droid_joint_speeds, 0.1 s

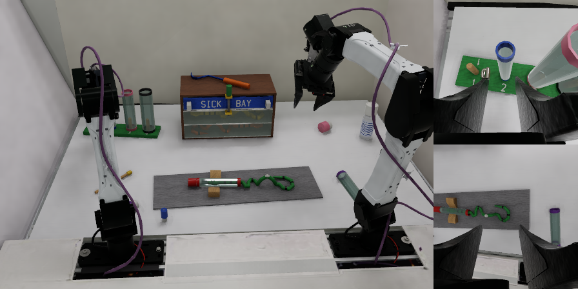R joints 22 80 88 -63 3 24, 300 -182 247, 54 15 -83, -1 -98 -19, 53. L joints 14 118 73 23 13 5, 558 414 91, 92 1 -38, 1 -100 0, 38. Camera -765 120 822, 83 -5 -55, -5 -100 0

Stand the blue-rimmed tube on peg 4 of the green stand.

[0.00, 0.00, 0.00, 0.00, 0.00, 0.00, 0.43, 0.01, 0.18, 0.14, 0.06, 0.00, 0.00, 0.61]
